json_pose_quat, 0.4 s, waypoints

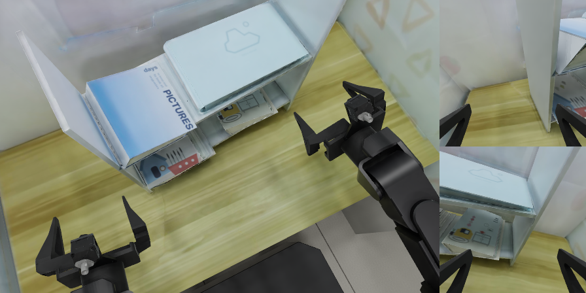R 452 -221 240, 96 0 -27, 7 -97 25, 100. L 440 214 241, 97 -3 -23, -8 -98 -21, 99. Camera 310 53 704, 30 -14 -94, -43 -90 0
{"right": {"position": [0.452, -0.221, 0.240], "rotation": [0.077, 0.791, 0.104, 0.598], "gripper": 0.100}, "left": {"position": [0.440, 0.214, 0.241], "rotation": [0.058, -0.778, 0.095, -0.619], "gripper": 0.099}}

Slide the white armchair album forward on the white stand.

{"right": {"position": [0.458, -0.209, 0.177], "rotation": [0.203, 0.741, 0.274, 0.579], "gripper": 0.038}, "left": {"position": [0.427, 0.165, 0.198], "rotation": [0.145, -0.696, 0.285, -0.643], "gripper": 0.061}}
